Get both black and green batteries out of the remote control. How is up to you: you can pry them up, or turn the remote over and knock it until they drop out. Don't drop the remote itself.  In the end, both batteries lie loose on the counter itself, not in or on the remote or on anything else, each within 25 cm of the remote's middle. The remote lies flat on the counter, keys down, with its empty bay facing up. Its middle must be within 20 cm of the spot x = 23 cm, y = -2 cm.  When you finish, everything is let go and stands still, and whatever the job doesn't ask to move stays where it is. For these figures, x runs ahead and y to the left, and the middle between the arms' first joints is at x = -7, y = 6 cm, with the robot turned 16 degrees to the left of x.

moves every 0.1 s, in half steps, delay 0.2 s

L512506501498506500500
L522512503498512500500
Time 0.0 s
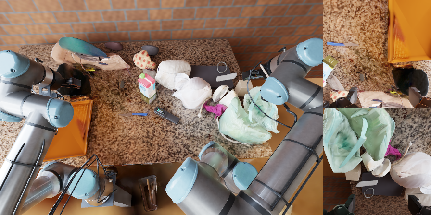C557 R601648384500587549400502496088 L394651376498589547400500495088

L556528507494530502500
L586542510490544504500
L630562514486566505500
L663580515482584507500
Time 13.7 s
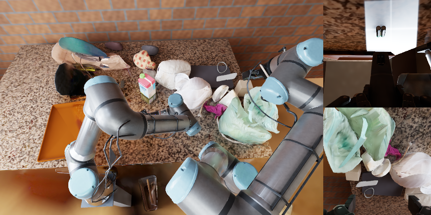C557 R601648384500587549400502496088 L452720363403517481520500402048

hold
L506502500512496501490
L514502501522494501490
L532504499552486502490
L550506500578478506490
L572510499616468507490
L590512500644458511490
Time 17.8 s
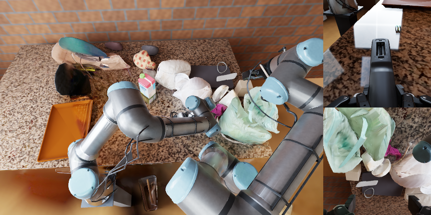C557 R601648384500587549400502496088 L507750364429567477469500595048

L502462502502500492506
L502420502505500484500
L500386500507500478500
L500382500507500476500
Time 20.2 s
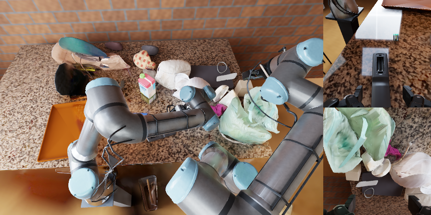C557 R601648384500587549400502496088 L508730364439577480469500595071

hold
hold
hold
hold
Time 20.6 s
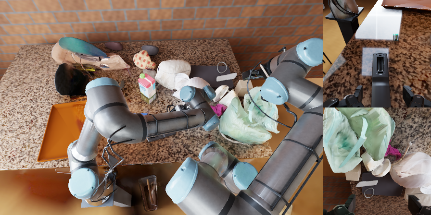C557 R601648384500587549400502496088 L508730364439577480469500595071

done
